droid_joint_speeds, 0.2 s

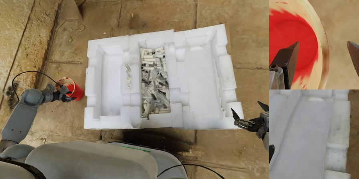R joints -112 62 85 115 24 -24 -57, 306 -456 387, 76 29 -58, 38 -93 3, 101. L joints 89 -36 -41 -83 -2 24 52, 307 514 125, 26 -17 -95, -64 -76 -4, 53. Camera 163 -175 1110, 22 24 -95, 14 -97 -21

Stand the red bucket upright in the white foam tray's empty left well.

[0.00, 0.00, 0.00, 0.00, 0.00, 0.00, 0.00, 0.00, 0.00, 0.00, 0.00, 0.00, 0.00, 0.00, 0.00, 0.89]
